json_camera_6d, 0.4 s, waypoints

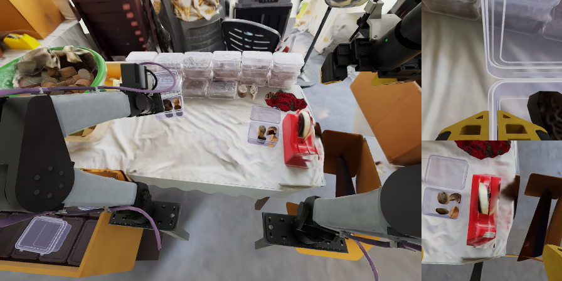R 318 -138 377, 11 17 98, 99 5 -12, 93. L -218 -134 635, -9 -18 98, 98 -17 6, 2. Camera 550, -6 -58 -82
{"right": {"position": [0.318, -0.138, 0.377], "rotation": [0.072, -0.985, 0.159, 0.992, 0.054, -0.117], "gripper": 0.093}, "left": {"position": [-0.218, -0.134, 0.635], "rotation": [-0.150, -0.969, -0.197, 0.984, -0.166, 0.062], "gripper": 0.002}}

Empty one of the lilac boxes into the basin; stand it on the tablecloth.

{"right": {"position": [0.318, -0.138, 0.377], "rotation": [0.072, -0.985, 0.159, 0.992, 0.054, -0.117], "gripper": 0.093}, "left": {"position": [-0.236, -0.154, 0.608], "rotation": [-0.119, -0.974, -0.195, 0.989, -0.134, 0.065], "gripper": 0.000}}
